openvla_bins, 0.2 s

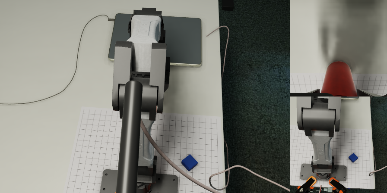R 2 -2 1023, 0 55 84, 100 6 -4, 74. Camera 926, 0 -55 -84

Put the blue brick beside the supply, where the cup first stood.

128 124 113 128 128 128 255
